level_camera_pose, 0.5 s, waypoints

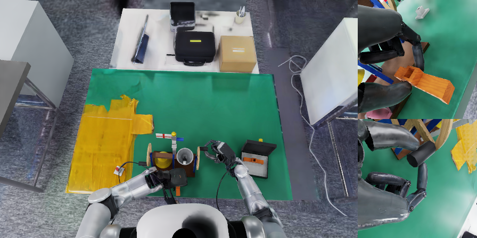R 141 1180 370, -98 21 5, 7 9 99, 20, tips 66 134 62, 40 128 141, 26 99 68, 2 107 71, -20 113 68. L 1 1293 207, -2 100 -1, -100 -2 1, 17, tips 47 -127 81, 6 -128 146, -8 -97 68, -29 -99 69, -49 -98 67. Camera 1326, 1 91 41, 100 -1 0
R535795342402521505507509599020t500500500i500500500m500500500r500500500l500500500 L500823302498600499400498501017t500500500i500500500m500500500r500500500l500500500

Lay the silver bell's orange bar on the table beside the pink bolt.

R535795342402521505507508599000 L500828302498600499400498498000t500500501
